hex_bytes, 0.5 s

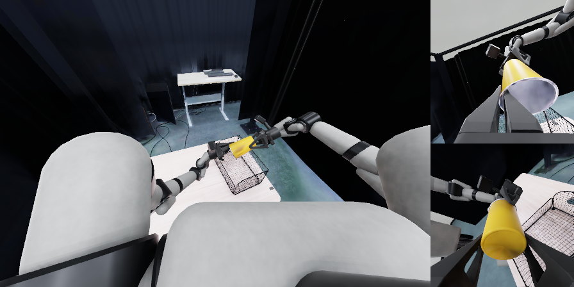R 169 422 398, -87 45 -20, 10 57 82, 65. L 88 438 422, 89 -42 19, 35 33 -88, 5. Base. Camera 749, 0 72 70, 100 0 0

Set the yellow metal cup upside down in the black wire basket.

8017C981B8407FB7EAB9E8007F77FE80D7FF8019C8800800800
